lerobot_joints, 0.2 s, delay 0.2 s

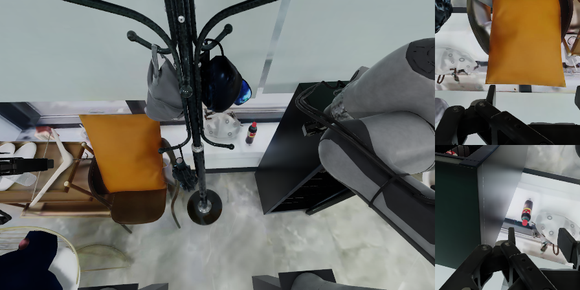R joints -5 -37 9 -147 -7 132 -3, 444 -342 1182, 37 -15 -92, -12 97 -21, 52. L joints 3 -64 9 -160 3 125 6, 345 410 1212, 49 -1 -87, 0 100 -1, 88. Camera 129 -6 1617, 53 -6 -84, -6 -100 3
{"right_j1.pos": -4.8, "right_j2.pos": -36.9, "right_j3.pos": 8.9, "right_j4.pos": -147.0, "right_j5.pos": -7.5, "right_j6.pos": 131.5, "right_j7.pos": -3.0, "right_grip.pos": 60, "left_j1.pos": 2.7, "left_j2.pos": -64.2, "left_j3.pos": 8.6, "left_j4.pos": -160.0, "left_j5.pos": 2.8, "left_j6.pos": 125.3, "left_j7.pos": 6.2, "left_grip.pos": 100}

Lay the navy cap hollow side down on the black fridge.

{"right_j1.pos": -5.0, "right_j2.pos": -21.0, "right_j3.pos": 12.3, "right_j4.pos": -134.4, "right_j5.pos": -10.6, "right_j6.pos": 131.1, "right_j7.pos": -3.3, "right_grip.pos": 60, "left_j1.pos": 2.7, "left_j2.pos": -64.2, "left_j3.pos": 8.6, "left_j4.pos": -160.0, "left_j5.pos": 2.8, "left_j6.pos": 125.3, "left_j7.pos": 6.2, "left_grip.pos": 100}
